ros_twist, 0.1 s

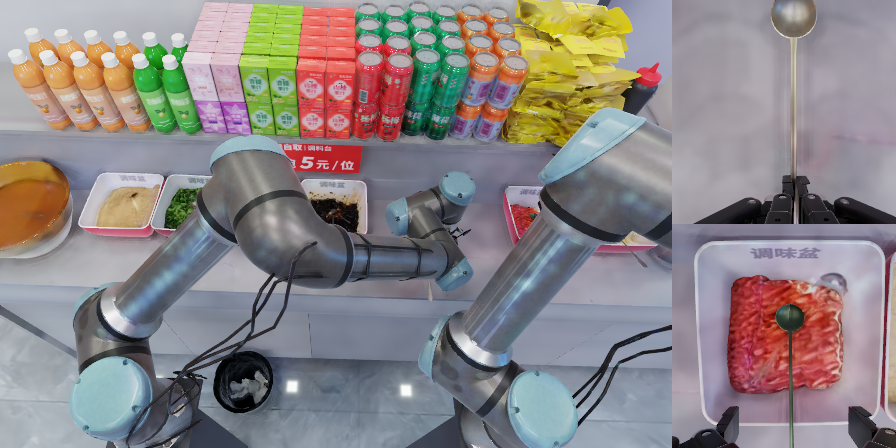R 508 -605 151, -7 -1 -100, 0 -100 1, 88. L 443 -262 60, 4 0 -100, -1 -100 0, 6. Camera -132 1 1052, 56 -1 -83, 2 -100 3

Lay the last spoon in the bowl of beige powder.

right_twist: {linear: {x: 0.001, y: 0.008, z: 0.001}, angular: {x: 0.00, y: 0.00, z: 0.00}}
right_gripper: {position: 0.088}
left_twist: {linear: {x: -0.003, y: 0.054, z: 0.019}, angular: {x: 0.00, y: 0.00, z: 0.00}}
left_gripper: {position: 0.000}
